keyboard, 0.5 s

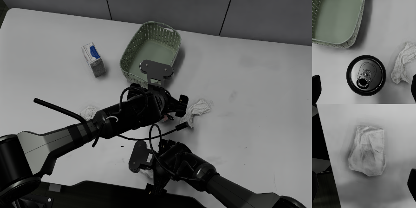R 4 874 136, -22 97 4, 29 2 96, 98. L 12 764 311, 13 87 48, 96 0 -27, 100. Camera 943, 0 93 36, 100 0 0

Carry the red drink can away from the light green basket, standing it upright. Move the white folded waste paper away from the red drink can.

R> a7 f32 w3 x6 L> d3 f32 w5 x5
